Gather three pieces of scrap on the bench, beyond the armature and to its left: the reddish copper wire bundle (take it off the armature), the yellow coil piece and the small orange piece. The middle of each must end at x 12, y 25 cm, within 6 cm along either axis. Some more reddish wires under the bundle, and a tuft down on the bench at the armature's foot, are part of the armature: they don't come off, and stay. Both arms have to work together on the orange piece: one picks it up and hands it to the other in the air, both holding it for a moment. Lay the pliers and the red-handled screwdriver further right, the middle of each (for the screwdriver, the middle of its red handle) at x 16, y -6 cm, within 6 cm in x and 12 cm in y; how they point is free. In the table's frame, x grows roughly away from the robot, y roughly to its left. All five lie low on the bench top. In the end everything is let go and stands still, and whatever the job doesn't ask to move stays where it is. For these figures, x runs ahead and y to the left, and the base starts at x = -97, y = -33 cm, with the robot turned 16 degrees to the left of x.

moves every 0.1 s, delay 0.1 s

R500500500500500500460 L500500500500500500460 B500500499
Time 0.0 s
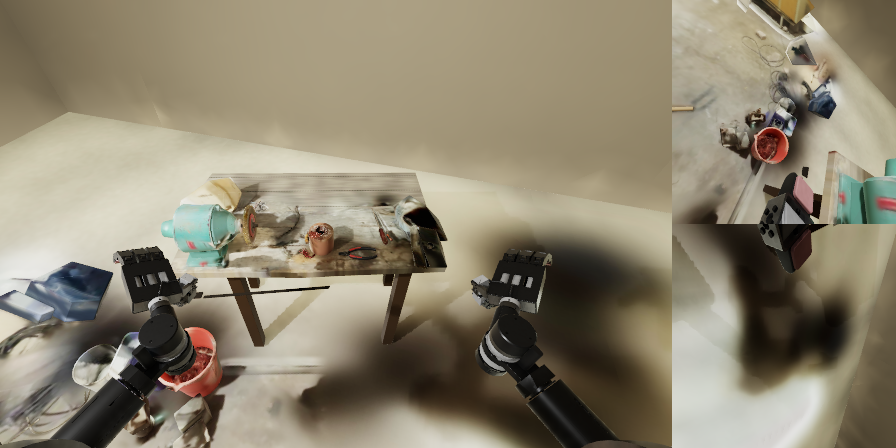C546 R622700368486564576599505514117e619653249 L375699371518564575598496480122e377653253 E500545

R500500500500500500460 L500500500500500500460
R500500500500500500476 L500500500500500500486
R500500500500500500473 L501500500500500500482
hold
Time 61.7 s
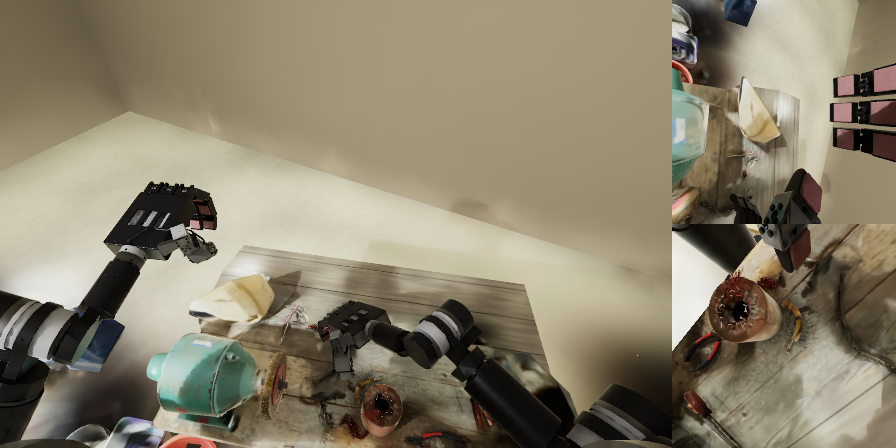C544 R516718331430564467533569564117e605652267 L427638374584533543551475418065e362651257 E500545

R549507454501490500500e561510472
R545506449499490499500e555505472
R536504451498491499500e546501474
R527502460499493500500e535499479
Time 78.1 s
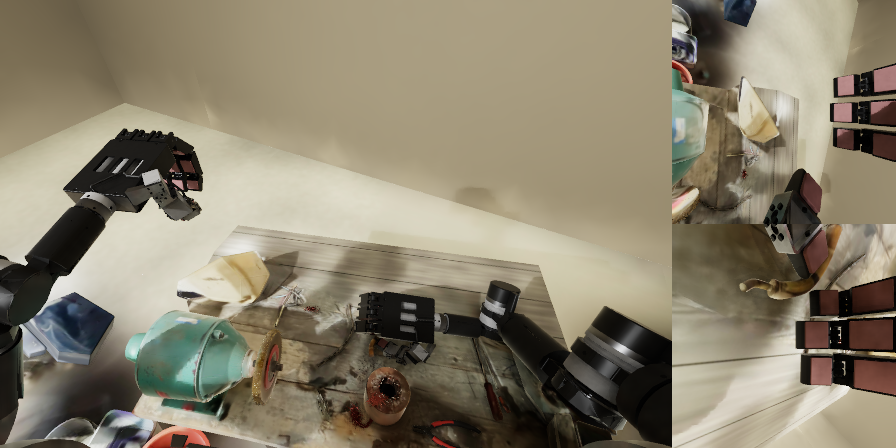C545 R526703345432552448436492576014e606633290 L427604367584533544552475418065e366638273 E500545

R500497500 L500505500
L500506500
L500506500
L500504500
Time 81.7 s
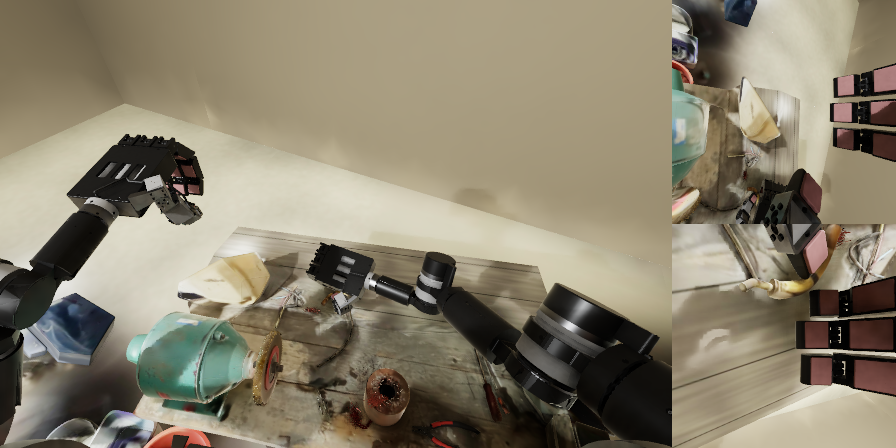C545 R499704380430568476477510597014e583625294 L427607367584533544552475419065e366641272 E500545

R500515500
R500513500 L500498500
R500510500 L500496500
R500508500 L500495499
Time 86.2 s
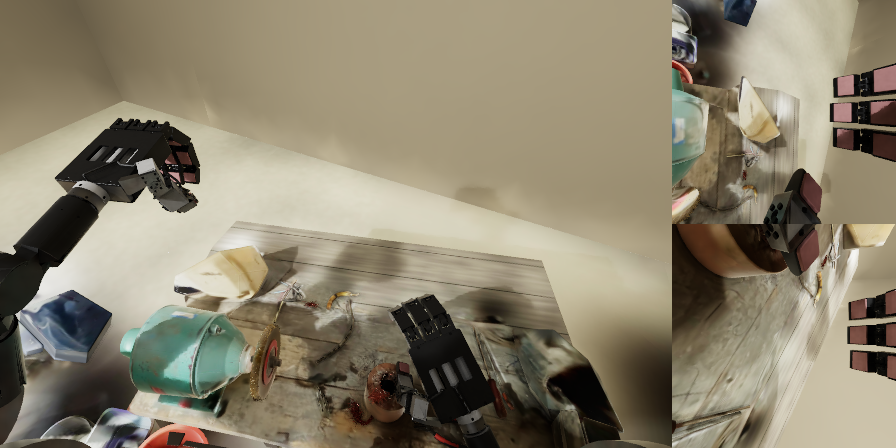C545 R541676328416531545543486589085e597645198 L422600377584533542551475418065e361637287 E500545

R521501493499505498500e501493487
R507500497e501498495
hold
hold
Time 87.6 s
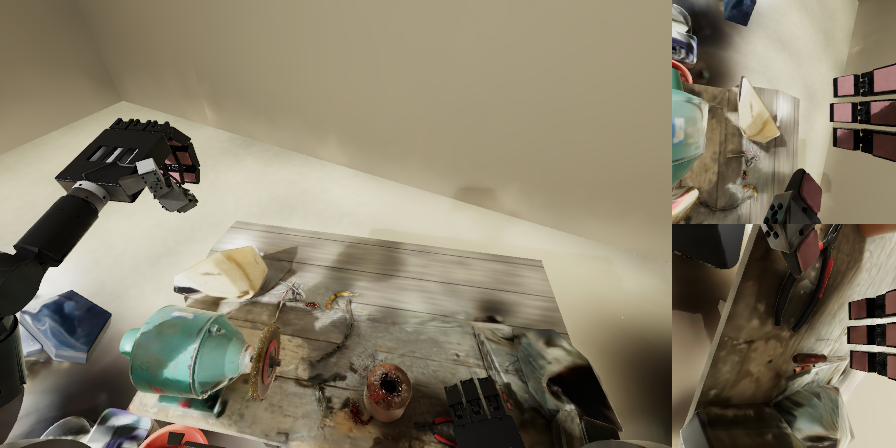C545 R565698292440560553564497577085e589623170 L422600377585533542551475418065e361637287 E500545

hold
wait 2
R499506500
R499512499500502500500
R500509500
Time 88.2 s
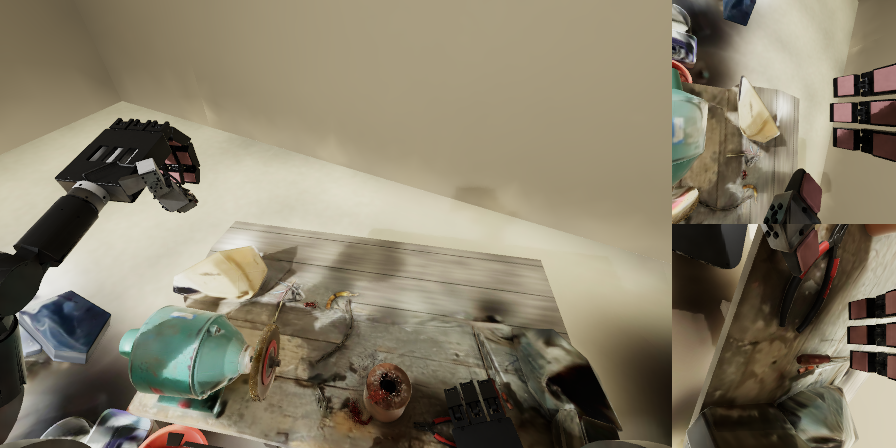C545 R565701292440560553565496576085e588623171 L422600376584533543551475418065e361637287 E500545

R499509500
R499512499500502500500
R499508500
R500504503
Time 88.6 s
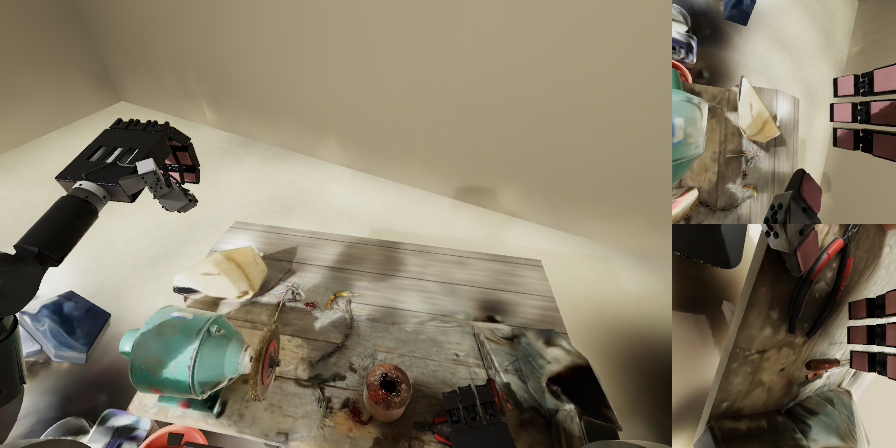C545 R564704292441560555566497575085e586625173 L422600376584533543551475418065e361637287 E500545

R501503505
R501502503500500500492
R500502500500500500492
R500502500500500500491
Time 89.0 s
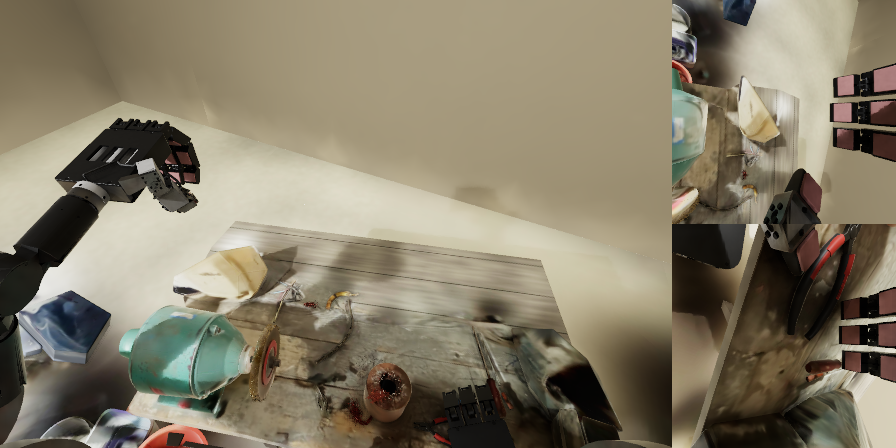C545 R564705293441560555566497575077e586626174 L422600376584533543551475418065e361637287 E500545

R500500500500500500490
R500500500500500500488
R500500500500500500487
hold
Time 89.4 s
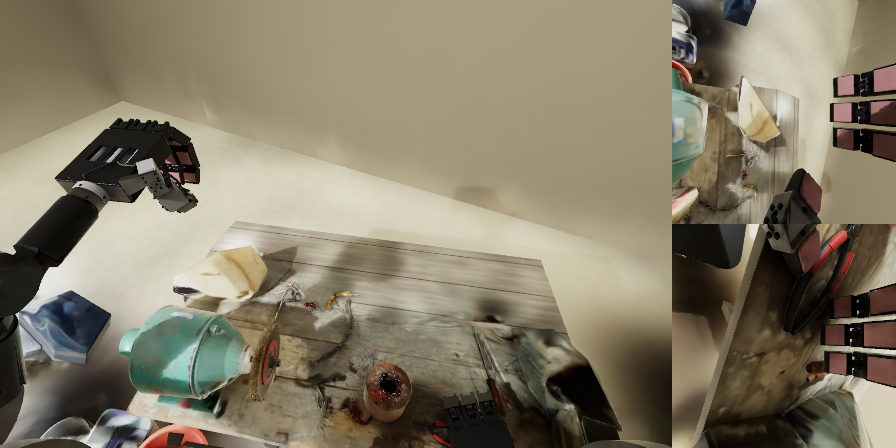C545 R564705293441560555566497575054e586626174 L422600376584533543551475418065e361637287 E500545

hold
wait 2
R500500500500500500488
R500501500500500500488
hold
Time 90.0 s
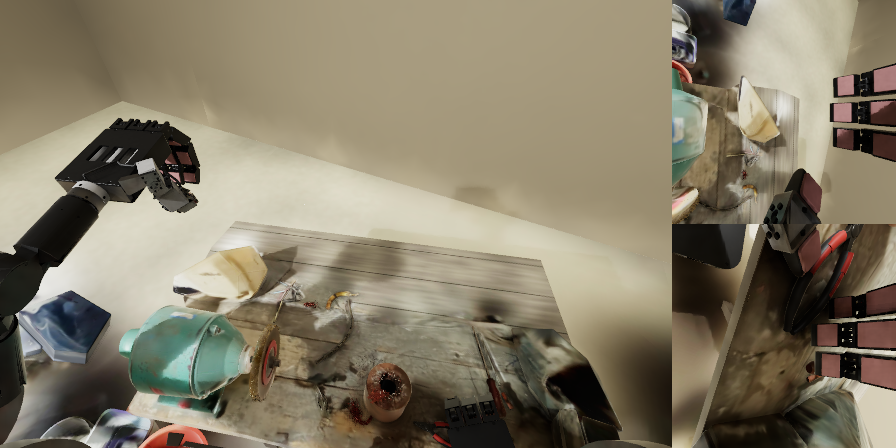C545 R564705293441560555566497575042e586626174 L422600376584533543551475418065e361637287 E500545

R500500500
R500497500
R500493500
R500490500
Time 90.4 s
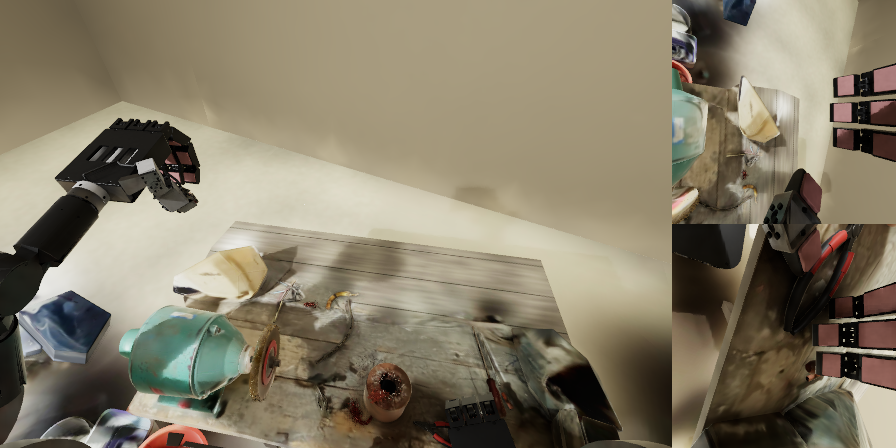C545 R564704293441560555566497575042e586625174 L422600376584533543551475418065e361637287 E500545

R500488500
R500487500
R500486500e506495493
R500486500e506495493
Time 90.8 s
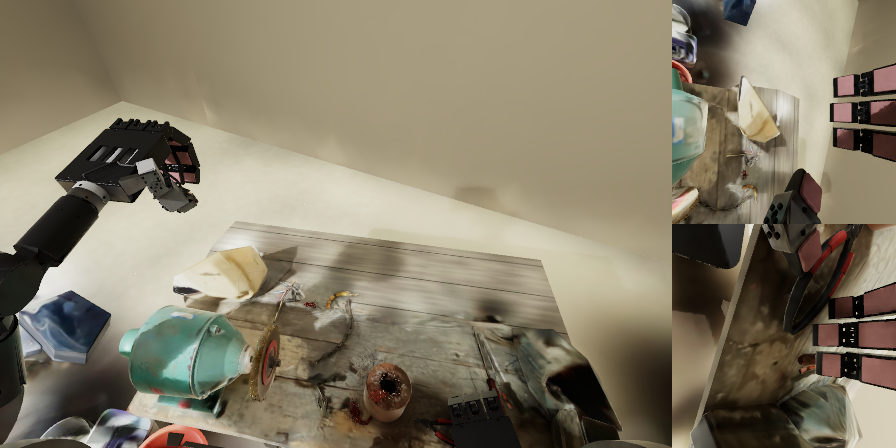C545 R565698293442560555567497575042e586622171 L422600376584533542551475418065e361637287 E500545

R499487499
R500488499
R500494500
hold
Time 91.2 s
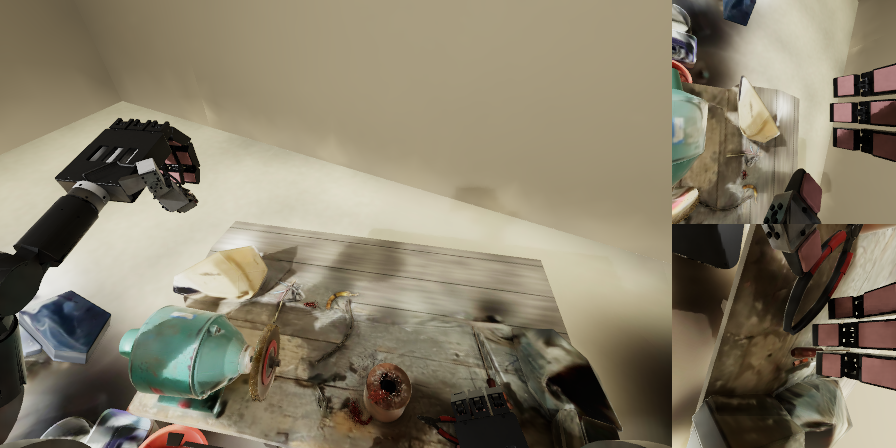C545 R564694293441560555566497575042e587620169 L422600376584533542551475418065e361637287 E500545

hold
hold
R501503510e502509507
R505509536502500501500e507528523
R510512565503499502500e512545542
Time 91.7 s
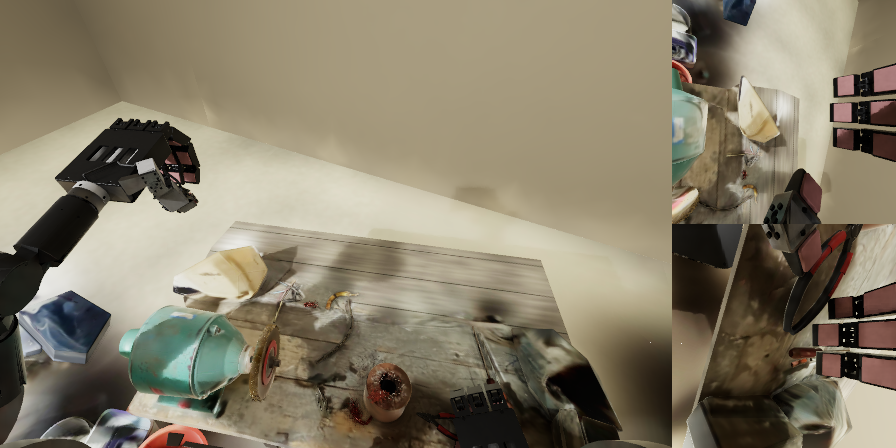C545 R565696300441559555566497575042e589626175 L422600377584533542551475418065e361637287 E500545

R513509581503499501500e515549554
R514501577503500500500e514542554
R510497552e510525537
R504497520e504509515
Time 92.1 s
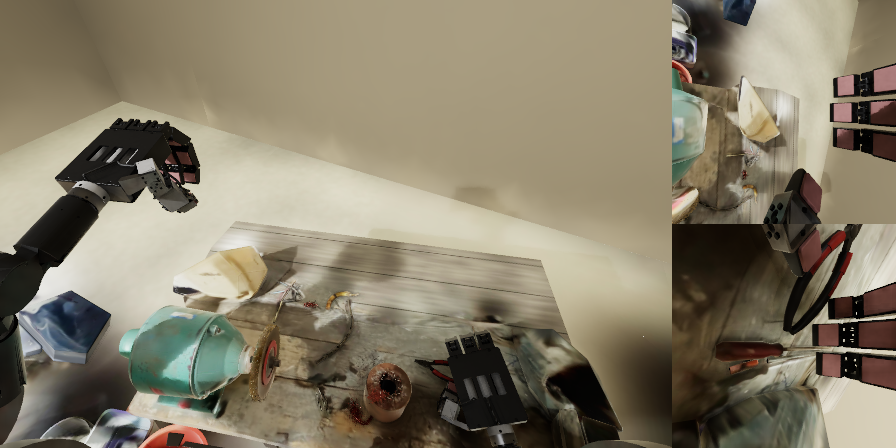C545 R570698329439556556566496575042e594641191 L421600376584533543551475418065e361637287 E500545

R501499503
hold
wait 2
R493503510e497505510
R477508533500497500500e493515533
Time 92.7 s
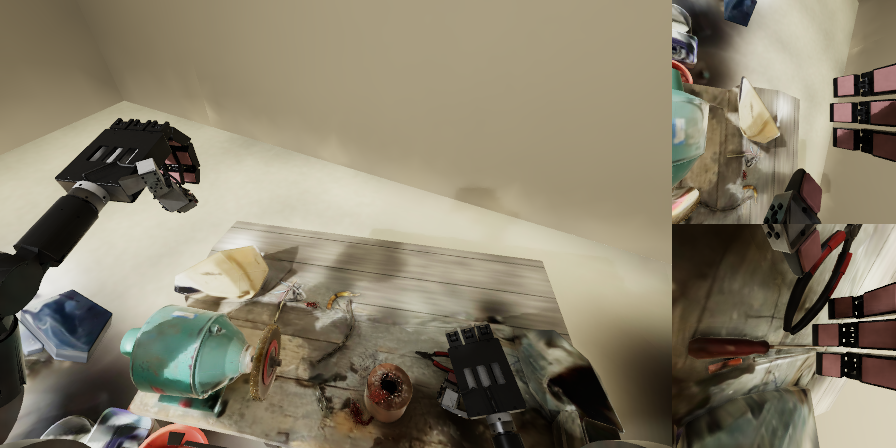C545 R570698332440557557566495575042e594645199 L422600377585533542551475418065e361637288 E500545

R461508557499494500500e491522556
R455502569498494499500e490522568
R457496564499494498500e490515565
R472494542500496498500e493507543
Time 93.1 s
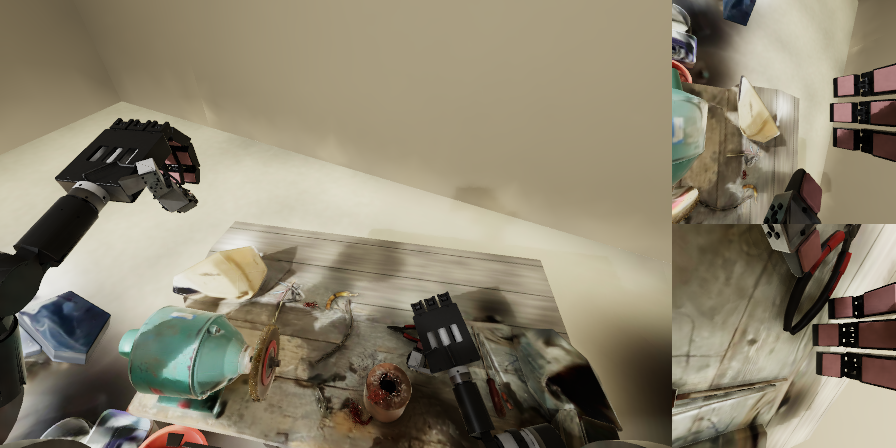C545 R552701358436559549559497581042e591651218 L422600376584533543551475418065e361637287 E500545

R490496516e498502517
R498499503
hold
hold
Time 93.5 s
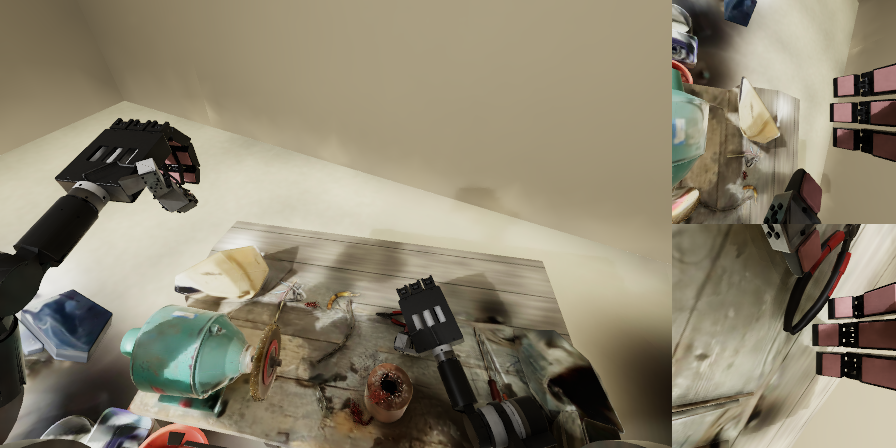C545 R549700362436560548558496581042e589652226 L422600377584533543551475418065e361637287 E500545

hold
R500506500
R500512500
R500509500
R500506500
R500507500
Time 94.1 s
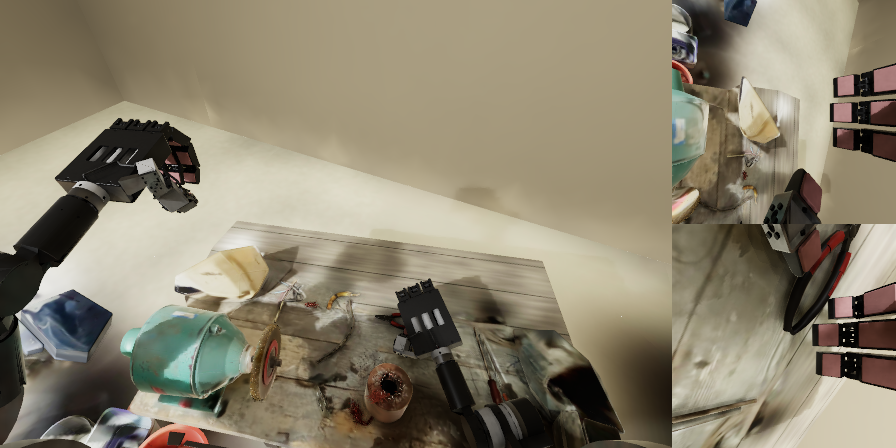C545 R549704362436560548558496581042e589652227 L422600376584533543551475418065e361637287 E500545

R500504500500500500521
R501500501500500500521
R501500499500500500526
R501501497500500500520
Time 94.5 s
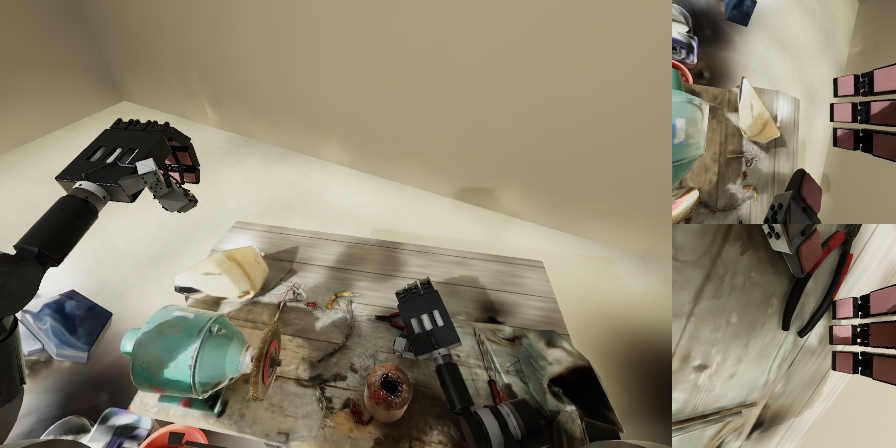C545 R549705362436560548558496581078e589652227 L422600376584533543551475418065e361637287 E500545

R500495498500500500505
R500488499
R500487499
R500487500
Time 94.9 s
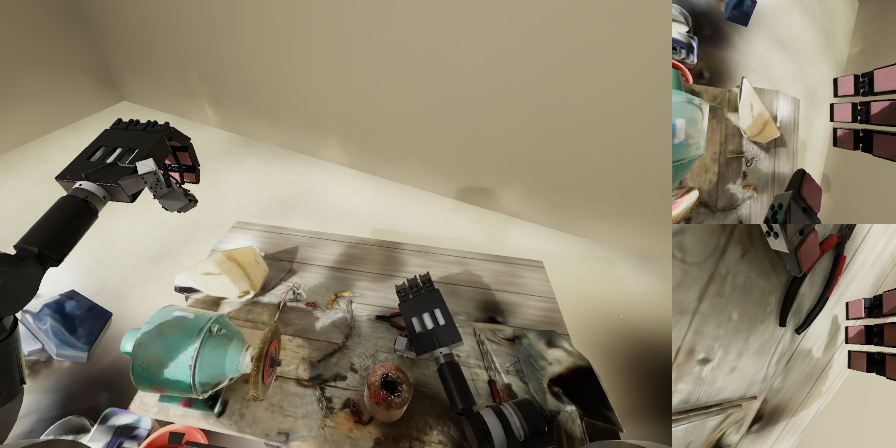C545 R549701361436560548558496581083e589652226 L422600377584533543551475418065e361637287 E500545

R500487500
R500487500
R501486500
R501489500
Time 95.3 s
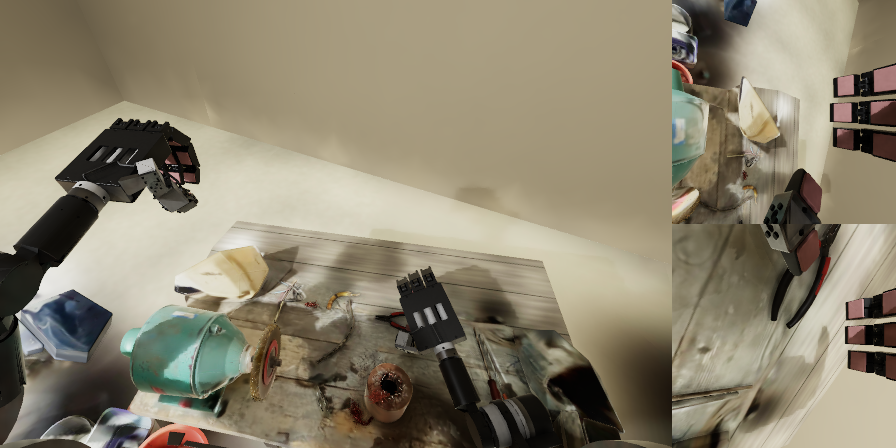C545 R550695361436560548558496581083e590652224 L422600376584533543551475418065e361637287 E500545

R500490500500500500535
R500488499500500500535
R500487499500500500509
R500491500
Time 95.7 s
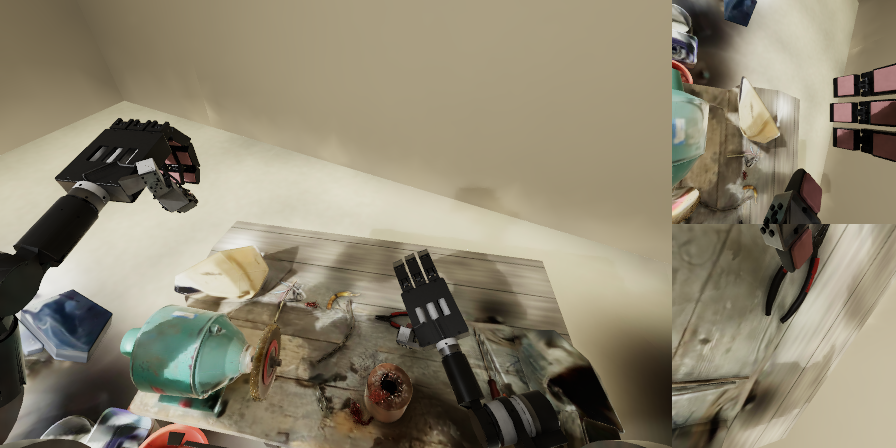C545 R550690361436560548558496581117e591653224 L422600376584533543551475418065e361637287 E500545

R500496500
hold
hold
hold
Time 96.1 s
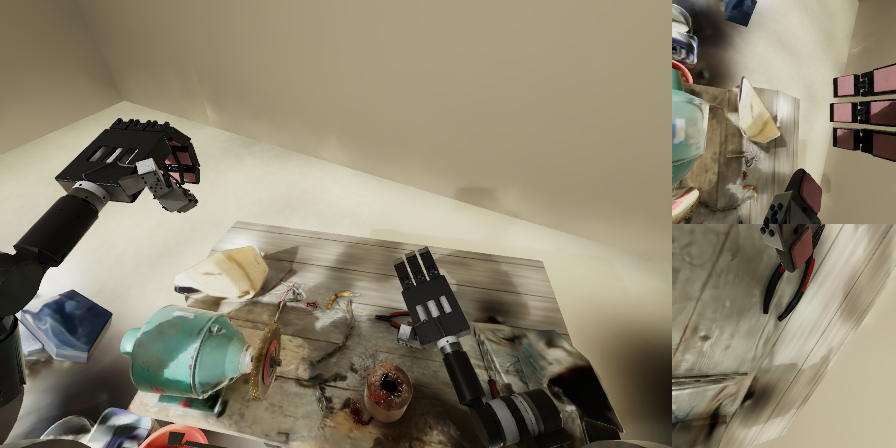C545 R549689361436560548558496581117e592653224 L422600376584533543551475418065e361637287 E500545

R502501501e503501501
R507502503498501500500e506502503
R514504505497502499500e509502506
R520504506496502499500e513503508
R524506507493502499500e518504511
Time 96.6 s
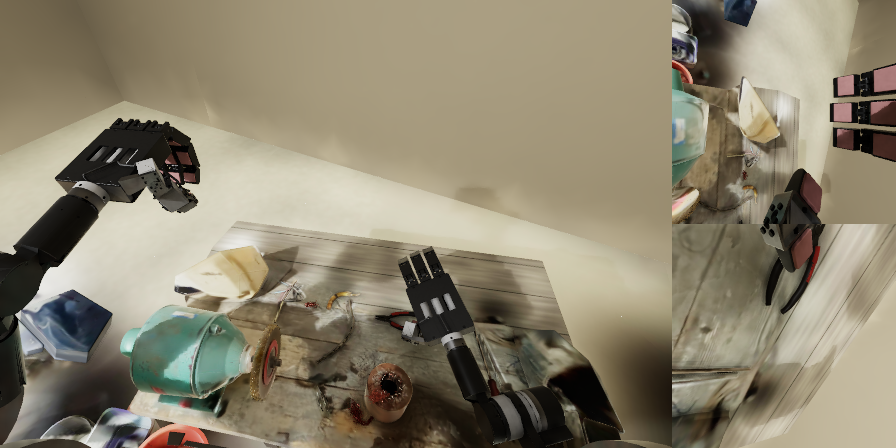C545 R555690363437562547560500580117e596654226 L422600376584533543551475418065e361637287 E500545

R528506508492502497500e521504514
R528506507492501498500e524503515
R528505505490499498500e528503517
R529503503489498496500e532502520
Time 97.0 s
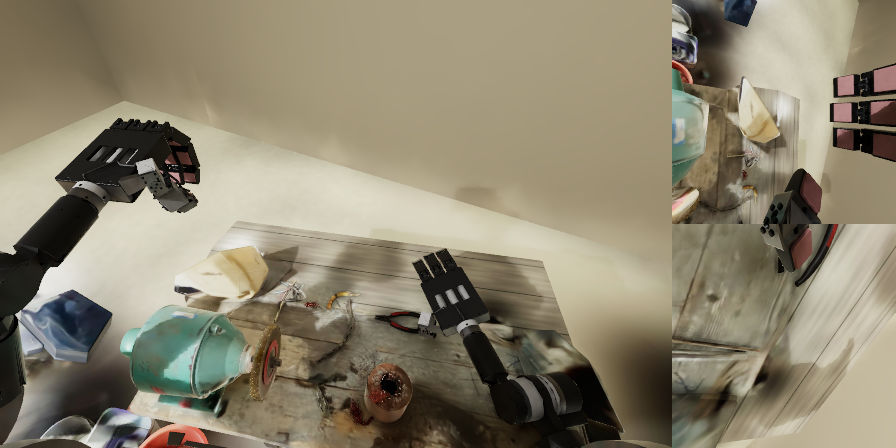C545 R568694365440571537561510579117e606655232 L422600377584533542551475418065e361637287 E500545

R526501501489496497500e532500520
R524500497489493496500e534498520
R521498492488492496500e535496520
R519494488488489496500e535494521
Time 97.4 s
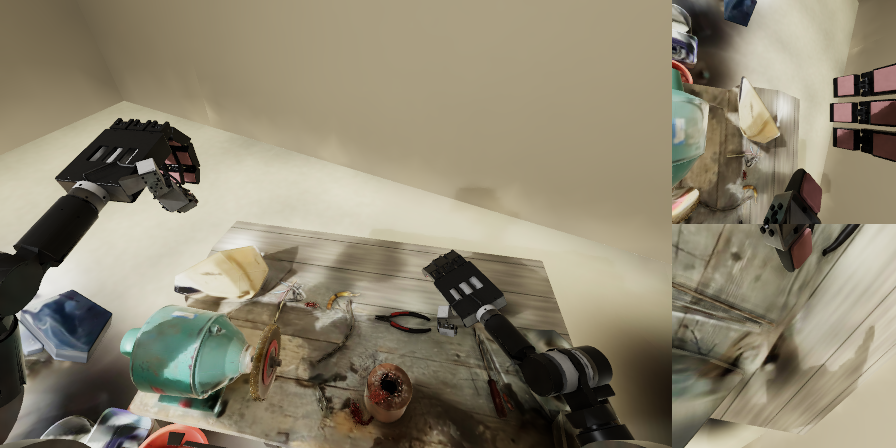C545 R578694363442580517554522582117e621654241 L422600377584533542551475418065e361637287 E500545

R516491484488486496500e535492520
R515489479488485495500e535490520
R515486476490483495500e535488518
R515484472490481495500e534487516
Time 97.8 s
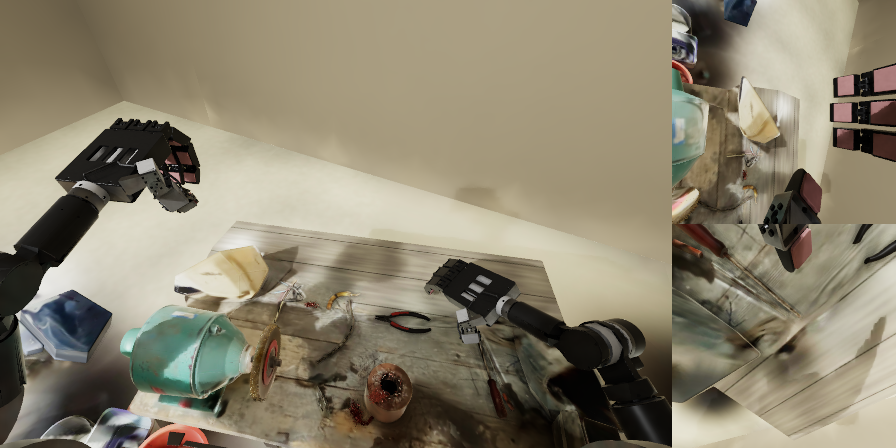C545 R584690353448584487534534587117e636650249 L422600377584533542551475418065e361637287 E500545

R515483469491480495500e531486515
R516481468492480495500e530485512
R517482467493480495500e527485512
R518482469494481495500e525485509
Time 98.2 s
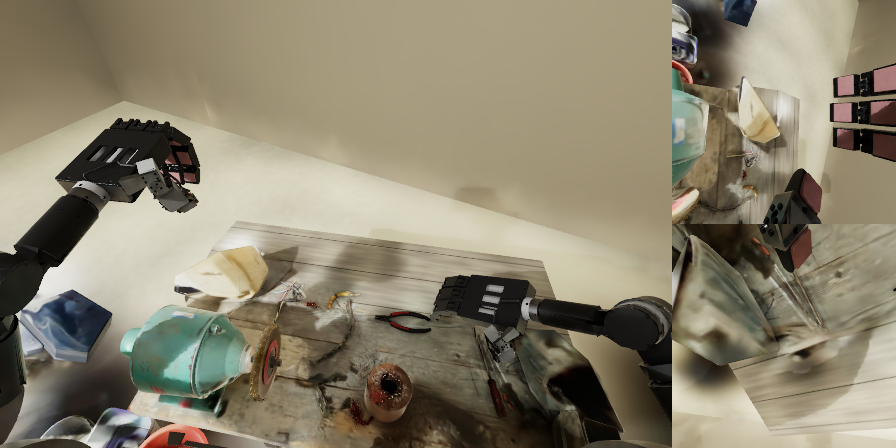C545 R590682337463584461508545589117e649643255 L422600377584533542551475418065e361637287 E500545

R517483470494482495500e522486509
R516484474496483496500e519487506
R515486477497486497500e516489503
R513489481497489498500e513491502
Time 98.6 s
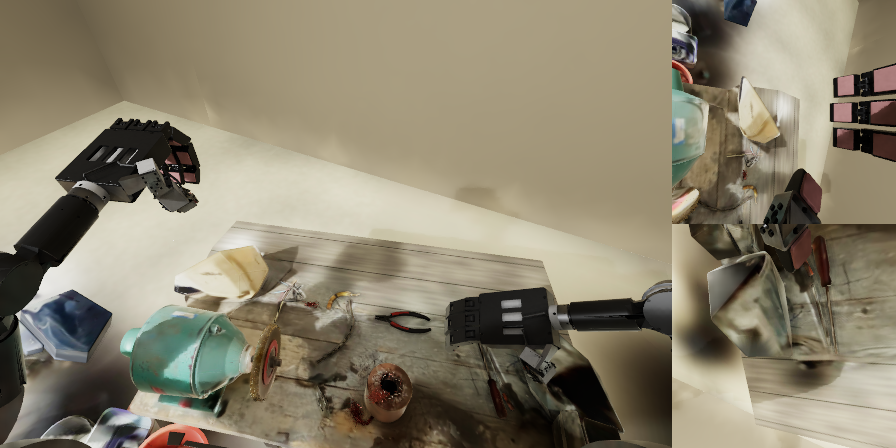C545 R597675325480583447488552585117e657638258 L422600377584533542551475418065e361637287 E500545

R510492487498492498500e509493502
R506495494499496499500e505496501
R502498498e502499500
hold
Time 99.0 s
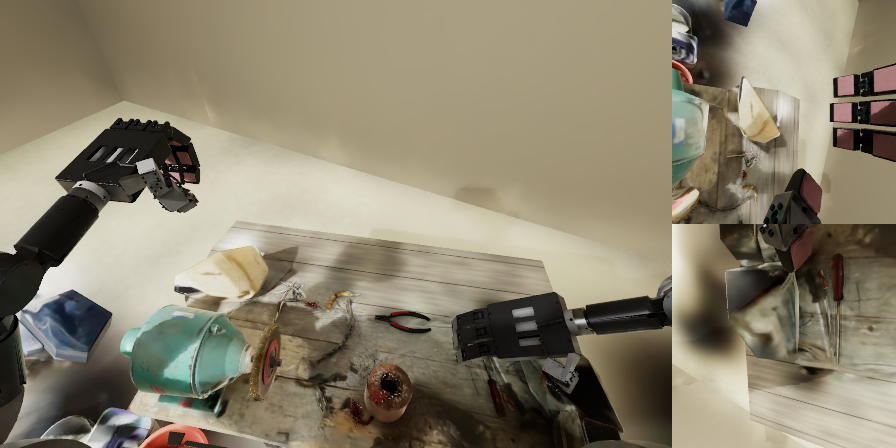C545 R600673321486582444483554583117e662635258 L422600377584533542551475418065e361637287 E500545

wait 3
R517504487496498496500e508496496
R557508455486492488500e525485487
R583504434480489485500e535476479
R566497448484493489500e528479482
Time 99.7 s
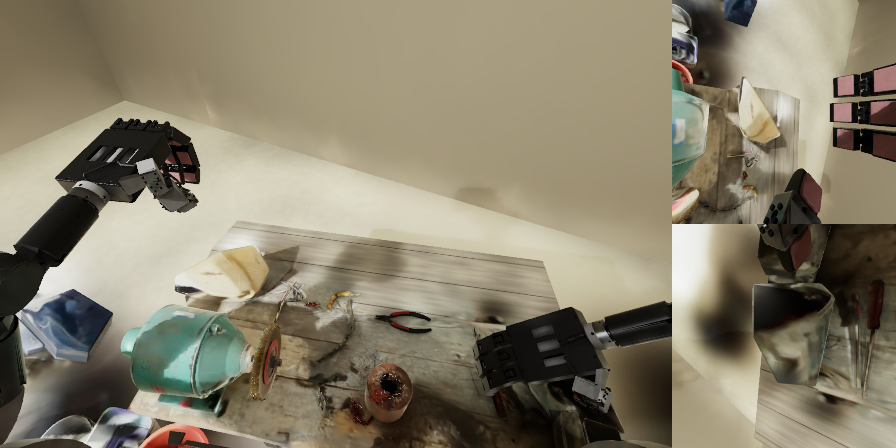C545 R621675303504570429483570569117e667631255 L422600377584533542551475418065e361637288 E500545

R527498480493498495500e511491493
R504500498
hold
hold
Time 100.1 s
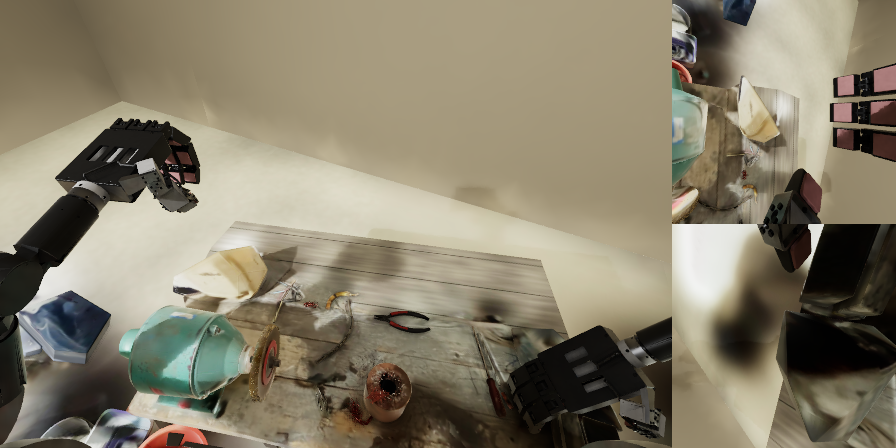C545 R628674298508566425485575564117e672627251 L422600377584533542551475418065e361637287 E500545

hold
R500505501
R500509501
R500510500
R500511501
R499511501
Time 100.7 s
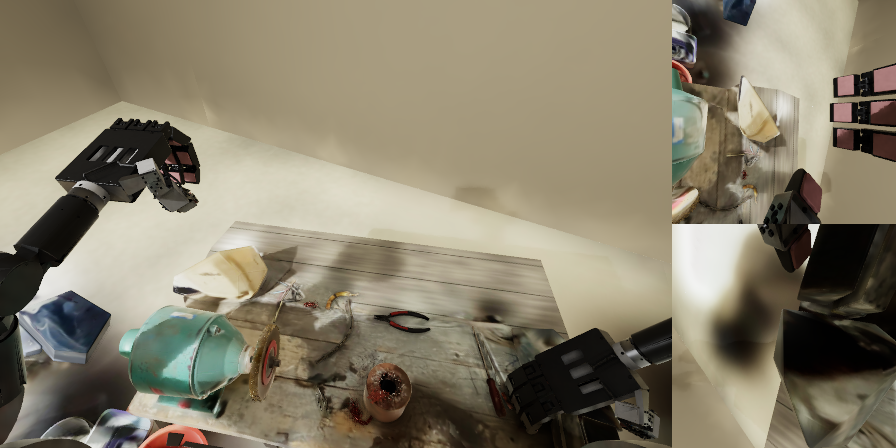C545 R628678299508566425485575564117e672628251 L422600377584533542551475418065e361637287 E500545

R499510500
R495506500
R491502499
R490500499
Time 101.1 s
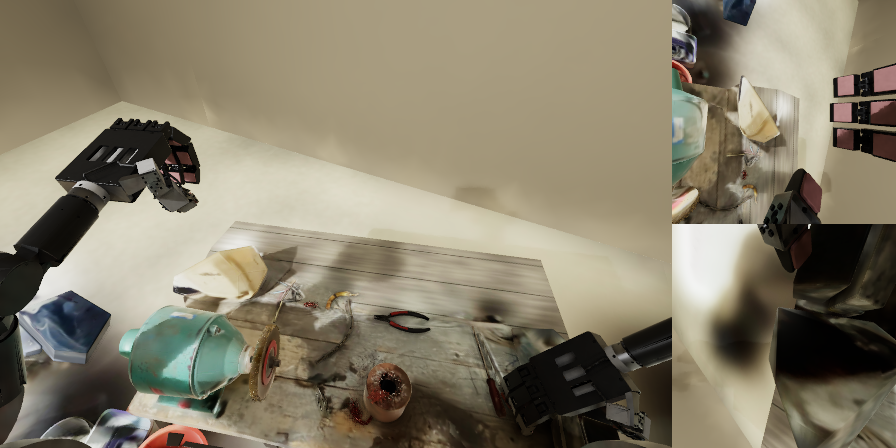C545 R626681298508566425485575564117e671629250 L422600377584533542551475418065e361637287 E500545

R490500499
R495495500
R500489501
R495493500
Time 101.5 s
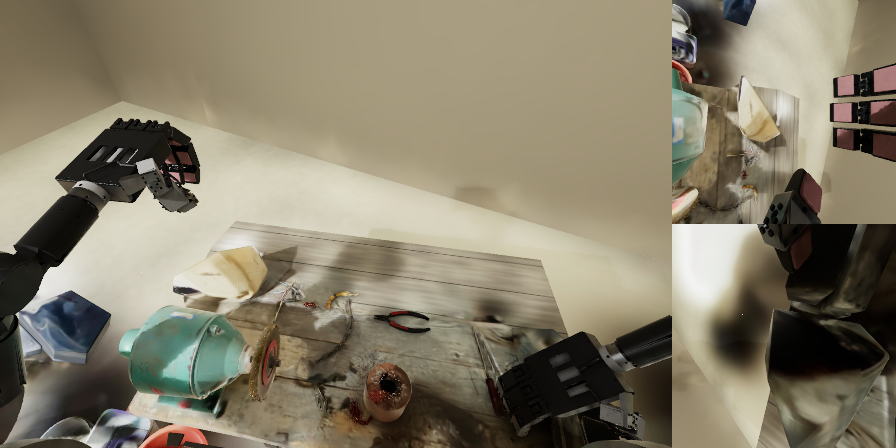C545 R624678298508565425485575564117e669630252 L422600377584533542551475418065e361637287 E500545

R488498499
R488500499
R488501500
R487500499
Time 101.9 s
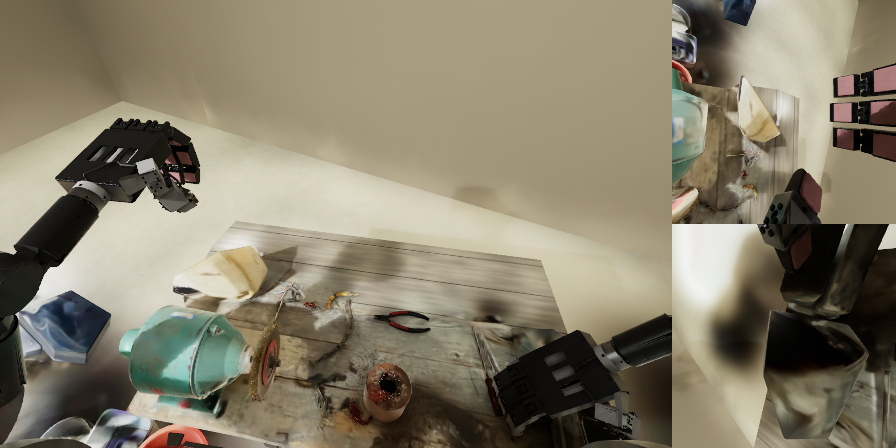C545 R619678298508566425485575564117e668631254 L422600377584533542551475418065e361637287 E500545

R487500499
R487500499
R487500499
R488501499
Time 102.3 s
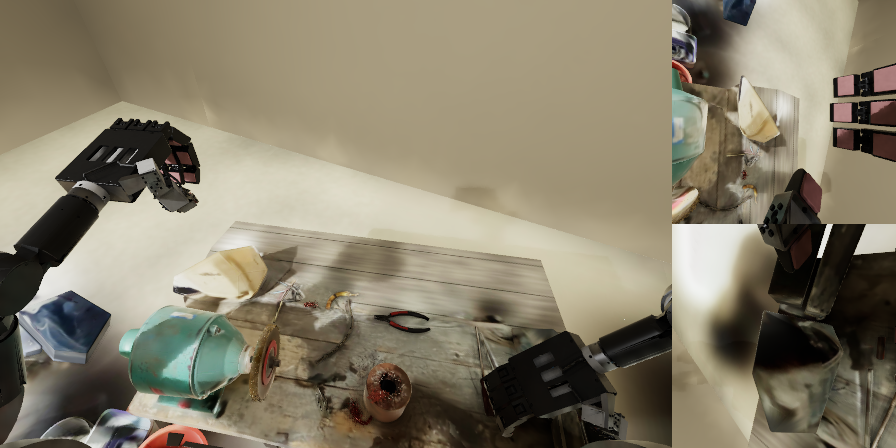C545 R613678297508566425485575564117e665633256 L422600377584533542551475418065e361637287 E500545

R497500500
R506498501
R505493501
R502488501
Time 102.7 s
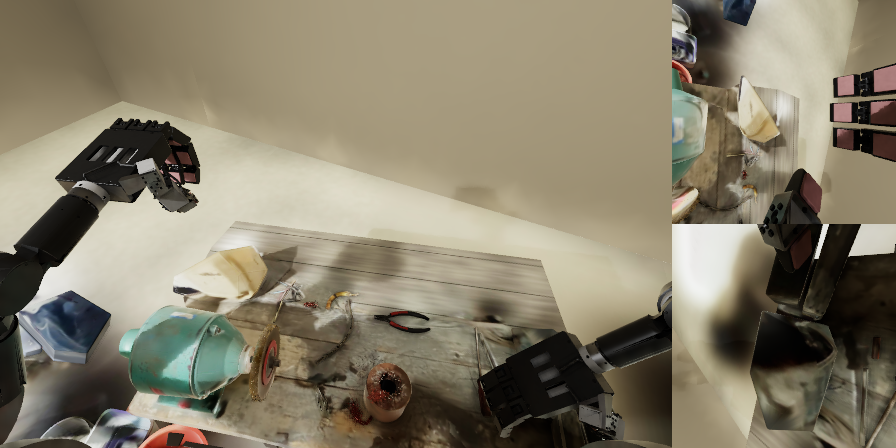C545 R613676297508565425485575564117e665633257 L422600377584533542551475418065e361637287 E500545

R500486501
R500487501
R500487501
R500490501
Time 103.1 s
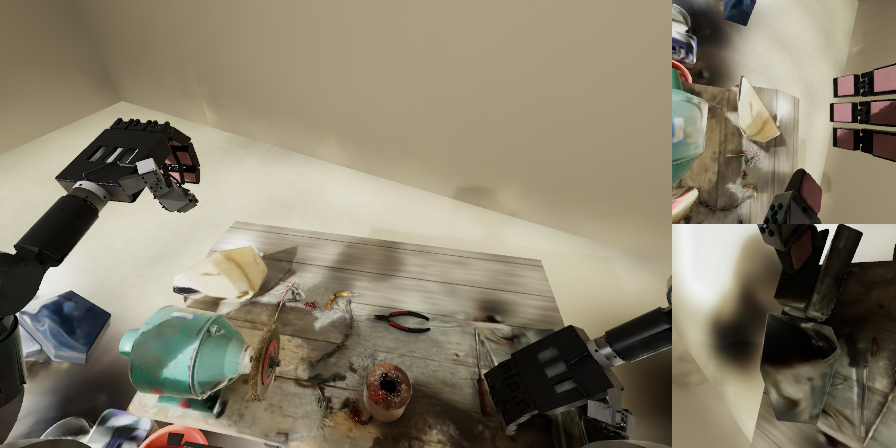C545 R613670297508565425485575564117e665632260 L422600377584533542551475418065e361637287 E500545

R497491501
R494489501
R493489502
R493489502
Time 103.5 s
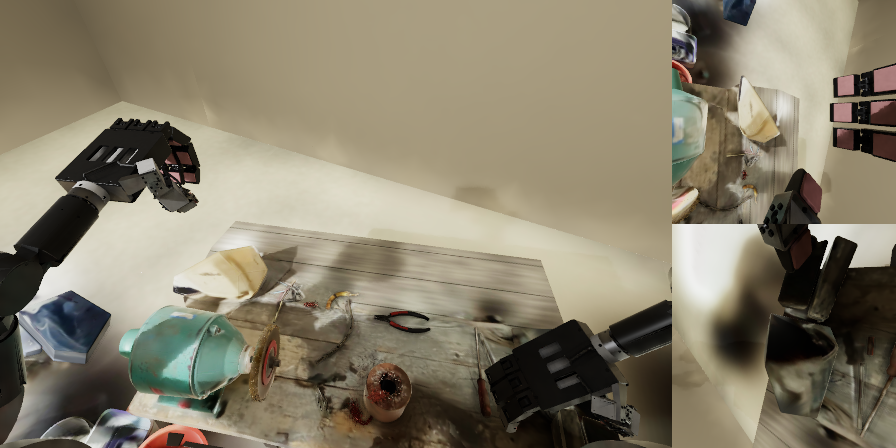C545 R612666297508565425485575564117e663632264 L422600377584533542551475418065e361637287 E500545

R493488502
R493488503
R494490503
R497493501
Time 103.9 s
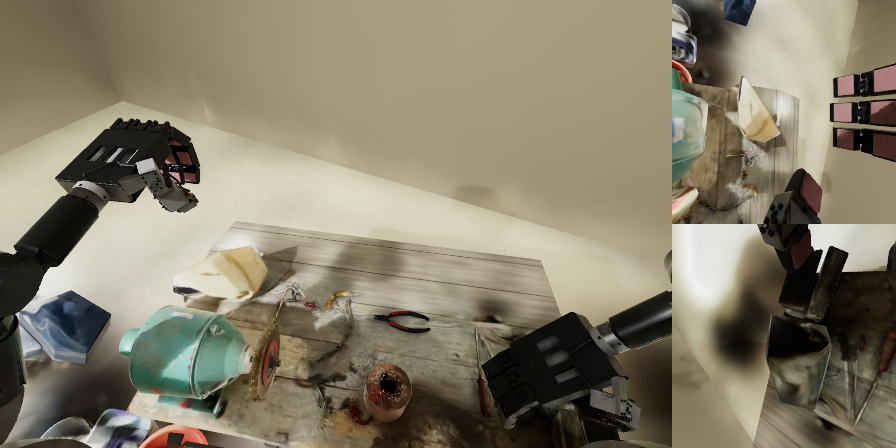C545 R609661298508565425485575564117e661631269 L422600377584533542551475418065e361637287 E500545

R499495500
R500496501501500500460
R500496501501500500460
R500498500500500500481
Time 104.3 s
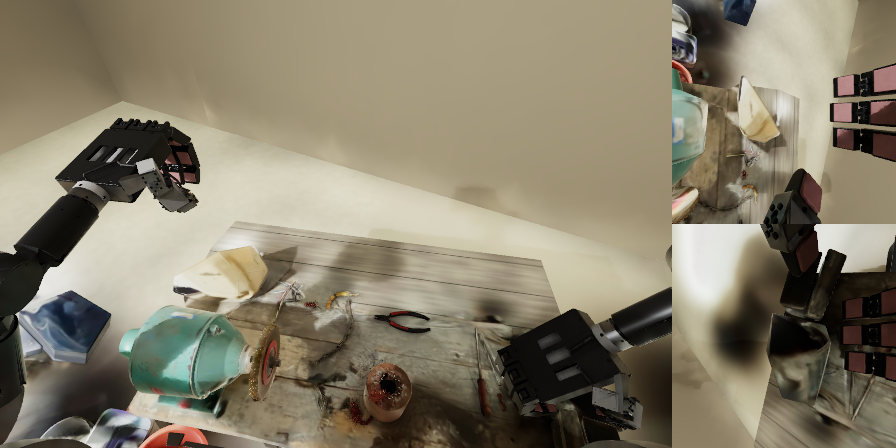C545 R609659298508566425485575565078e661631271 L422600377584533542551475418065e361637287 E500545

R500500500500500500478
hold
hold
hold
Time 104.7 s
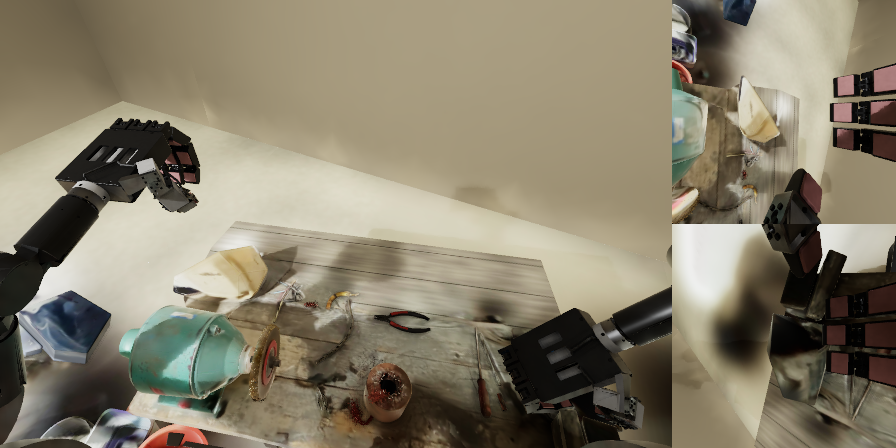C545 R609659298508566425485575565056e660631271 L422600377584533542551475418065e361637287 E500545

hold
R499501501e498501501
R496505503500504498500e494504503
R493510505500508495500e489506505
R489513507501510493500e484509506
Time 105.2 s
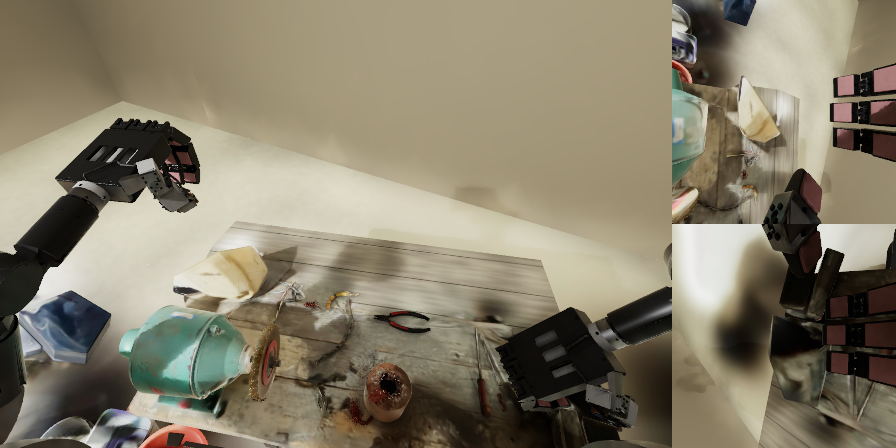C545 R607661299506566425493575565056e657633272 L422600377584533542551475418065e361637287 E500545

R486515509502513493500e479511506
R483516511503515492500e476513505
R480516511504516492500e473513506
R478515512505517493500e472513505
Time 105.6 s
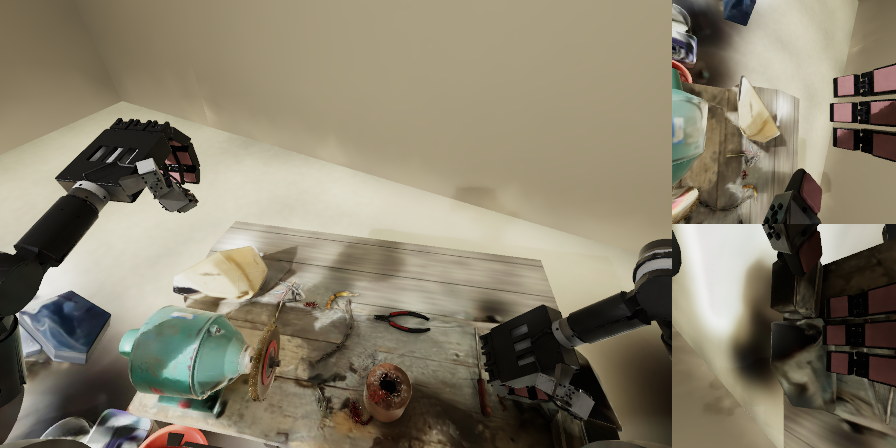C545 R600668304496569428518572567056e648637275 L422600377584533542551475418065e361637287 E500545

R476514512506518494500e471512504
R476511512507518495500e471511503
R477509511506516496500e472510503
R479507510506514497500e475508502
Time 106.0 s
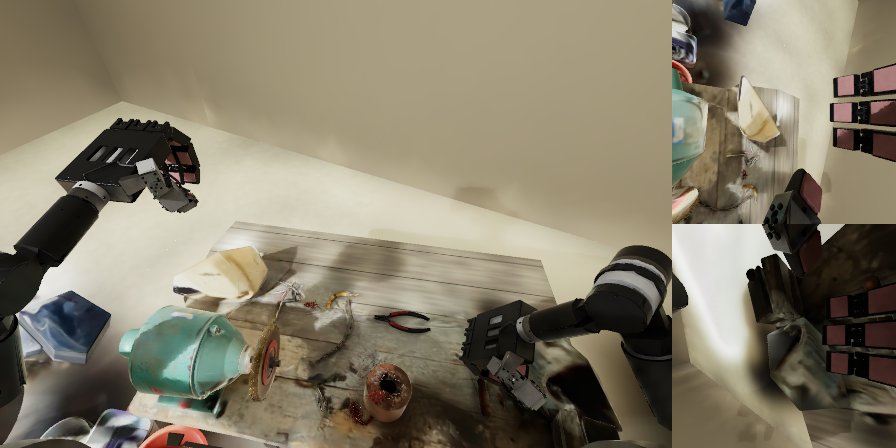C545 R590673309483576438543563565056e636642276 L422600377584533542551475418065e361637287 E500545

R482504508506512498500e479506501
R486502506504509499500e484504501
R492502504502505500500e491502501
R497501501e497501500
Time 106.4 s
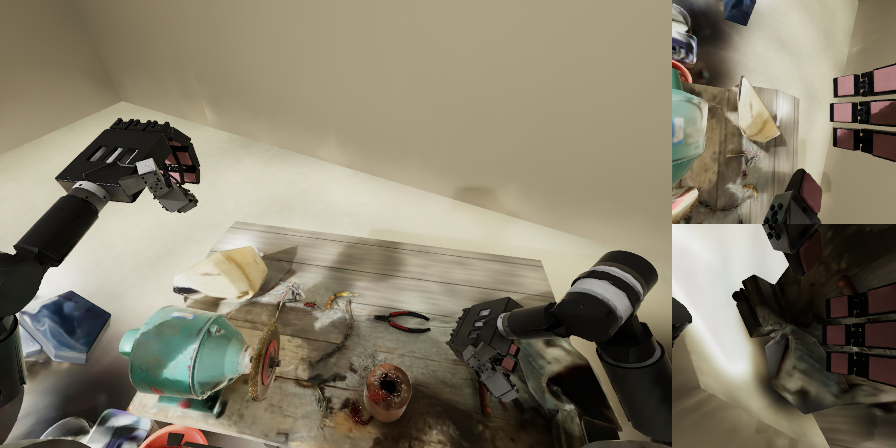C545 R585674312476581446553558562056e629644277 L422600376584533542551475418065e361637287 E500545

hold
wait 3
R500501500500501499500e498501500
R498504501501503498500e495502499
R496509501502506498500e492504496
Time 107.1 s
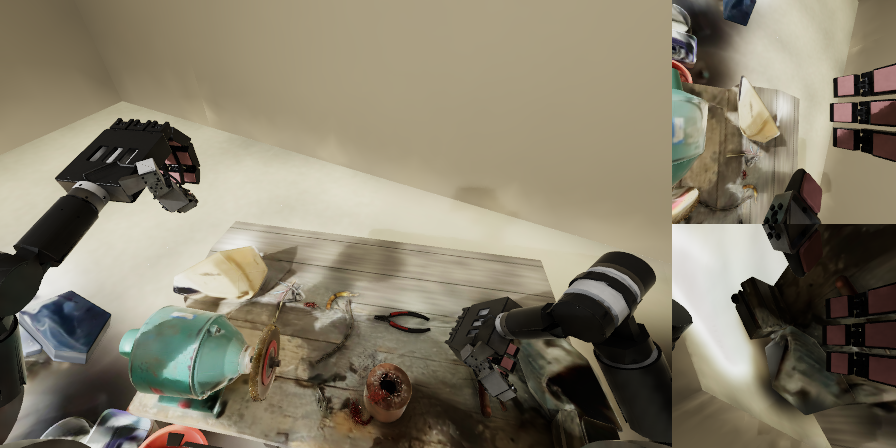C545 R584675313476581447556556561056e627645276 L422600377584533542551475418065e361637287 E500545

R495513501502510497500e489506494
R493515500503512495500e484507493
R492515501505513494500e481508492
R491516501506514494500e480508490
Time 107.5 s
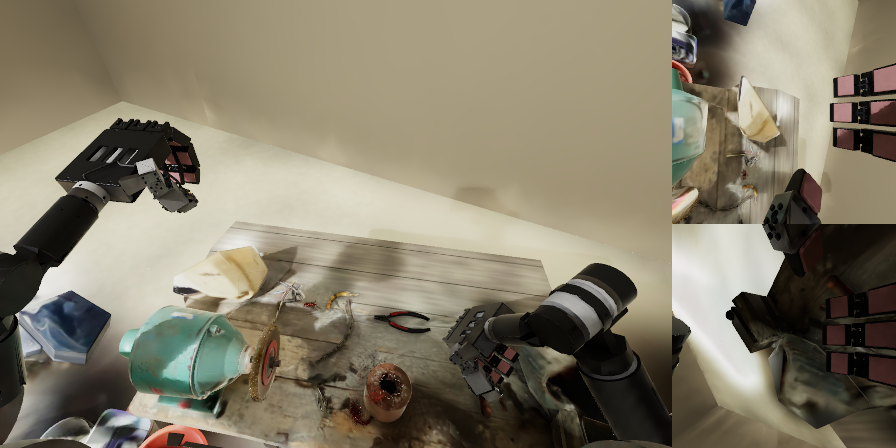C545 R582681313472586457570549552056e622647273 L422600377584533542551475418065e361637287 E500545

R490516501507515494500e479508488
R490514502509515494500e478508487
R491511502510514495500e478508486
R491508502511513495500e478507485
